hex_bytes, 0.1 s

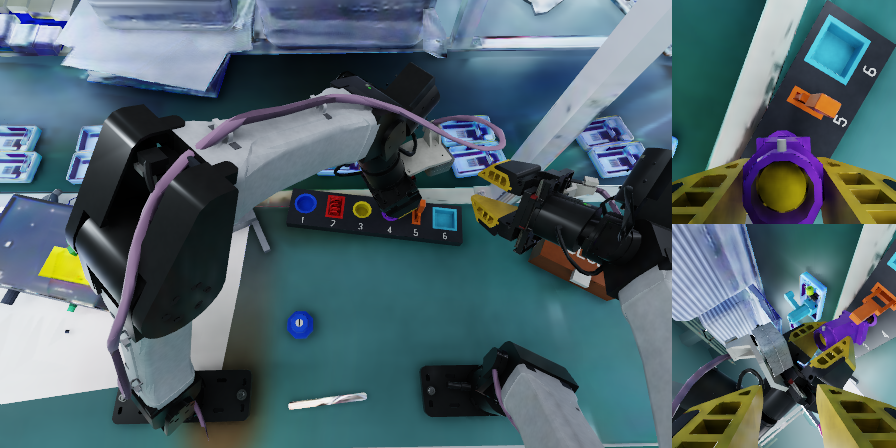R 208 410 241, -59 43 68, -6 82 -57, 33. L 105 511 285, 34 94 7, 39 -7 -92, 38. Camera 590, 0 91 41, 100 0 0

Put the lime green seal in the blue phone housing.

800800800800800800A407F7801820800800800CA0
